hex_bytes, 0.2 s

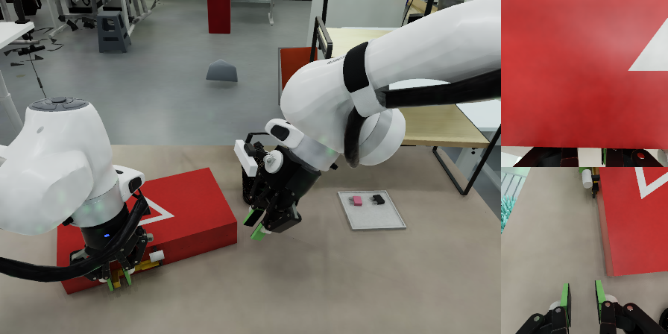R 22 498 452, -51 83 -21, -38 0 92, 35. L -221 555 372, 3 100 -7, 92 0 39, 24. Camera 582, 2 61 79, 100 -3 0

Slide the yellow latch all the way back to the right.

8008008008008008009427FA805800800800800B63
